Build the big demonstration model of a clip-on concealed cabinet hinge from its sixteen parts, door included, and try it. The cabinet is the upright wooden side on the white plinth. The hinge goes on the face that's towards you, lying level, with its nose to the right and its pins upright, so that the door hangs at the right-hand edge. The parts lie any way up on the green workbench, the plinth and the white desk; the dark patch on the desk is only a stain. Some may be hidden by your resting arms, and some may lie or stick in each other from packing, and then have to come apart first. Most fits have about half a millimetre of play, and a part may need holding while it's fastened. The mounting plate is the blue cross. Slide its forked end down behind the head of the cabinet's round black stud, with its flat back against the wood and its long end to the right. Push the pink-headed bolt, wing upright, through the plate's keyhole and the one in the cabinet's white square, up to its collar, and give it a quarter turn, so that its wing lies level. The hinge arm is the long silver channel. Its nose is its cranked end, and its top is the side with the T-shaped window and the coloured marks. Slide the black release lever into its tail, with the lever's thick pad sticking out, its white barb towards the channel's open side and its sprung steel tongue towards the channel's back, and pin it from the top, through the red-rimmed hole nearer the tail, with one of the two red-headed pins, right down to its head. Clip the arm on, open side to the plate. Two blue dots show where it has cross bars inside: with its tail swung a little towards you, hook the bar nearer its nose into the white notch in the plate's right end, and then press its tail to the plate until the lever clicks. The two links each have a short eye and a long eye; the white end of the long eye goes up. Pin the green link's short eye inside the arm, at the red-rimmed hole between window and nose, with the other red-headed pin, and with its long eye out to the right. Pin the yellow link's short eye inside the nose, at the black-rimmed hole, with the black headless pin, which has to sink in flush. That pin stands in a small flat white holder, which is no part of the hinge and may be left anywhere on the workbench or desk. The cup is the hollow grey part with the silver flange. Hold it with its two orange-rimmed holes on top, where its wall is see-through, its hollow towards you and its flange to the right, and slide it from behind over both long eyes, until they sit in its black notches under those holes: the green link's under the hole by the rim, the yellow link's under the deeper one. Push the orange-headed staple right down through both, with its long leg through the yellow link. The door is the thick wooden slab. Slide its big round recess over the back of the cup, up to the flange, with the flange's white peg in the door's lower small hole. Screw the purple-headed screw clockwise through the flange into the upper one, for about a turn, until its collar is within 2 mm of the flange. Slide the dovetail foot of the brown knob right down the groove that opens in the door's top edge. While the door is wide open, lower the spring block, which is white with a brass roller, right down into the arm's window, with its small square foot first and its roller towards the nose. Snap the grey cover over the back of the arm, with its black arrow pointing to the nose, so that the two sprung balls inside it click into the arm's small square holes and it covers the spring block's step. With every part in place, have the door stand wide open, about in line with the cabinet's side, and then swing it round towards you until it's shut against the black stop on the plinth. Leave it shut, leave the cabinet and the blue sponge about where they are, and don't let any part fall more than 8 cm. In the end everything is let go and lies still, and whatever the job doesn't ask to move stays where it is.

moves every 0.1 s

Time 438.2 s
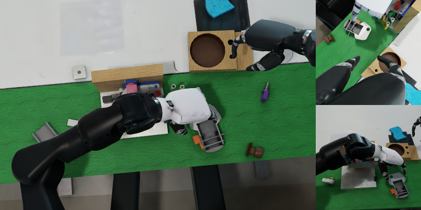C583 R550752307465587464428500569034e603713249 L526774272514591460594500534067e438745248

R498503499e499510500 L519517507496501498500
R498502499e499510500 L514515506
R499506498 L512515506498501499500
R499507498 L510516506
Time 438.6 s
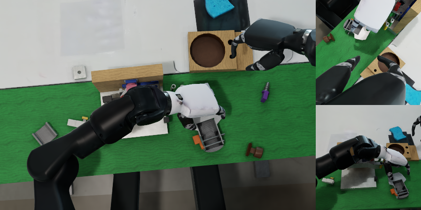C583 R549751307466587465427499568034e603715249 L532780275515589457594500533067e445747248

R499504499 L510513504497501499500
R499502499 L508510503
R499502499 L507509503
R499502499 L506507502
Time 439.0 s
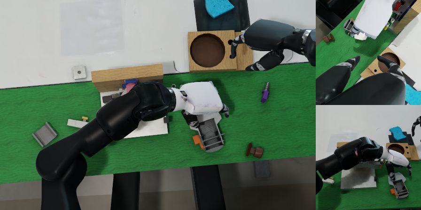C583 R549752307466587464427499568034e603715249 L534783276516588455595500532067e449748248

R500502500e499508500 L506507502499500499500
R500502500e499508500 L505507502
R498505498 L505507502499501499500e506496502
R499507498 L503505501e504495503
